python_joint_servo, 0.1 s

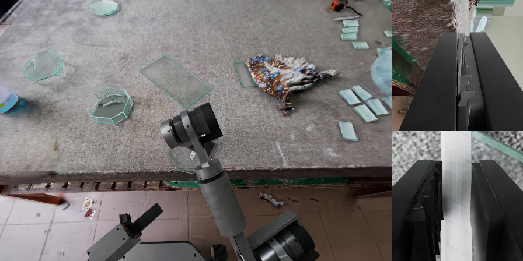R joints 145 -107 -80 -70 -23 101 49, 495 -187 33, 36 -20 -91, -51 -86 -1, 13. L joints 53 92 9 -74 68 64 147, 287 -60 27, 66 -75 -10, 7 -7 99, 0. Camera 241 -165 580, 48 -2 -88, -2 -100 1
right.servo_j([2.526, -1.859, -1.400, -1.227, -0.401, 1.769, 0.852])
right.gripper.move(0.013)
left.servo_j([0.924, 1.605, 0.158, -1.298, 1.186, 1.111, 2.561])
left.gripper.move(0.000)

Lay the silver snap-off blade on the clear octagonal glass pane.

right.servo_j([2.533, -1.913, -1.414, -1.225, -0.437, 1.769, 0.876])
right.gripper.move(0.007)
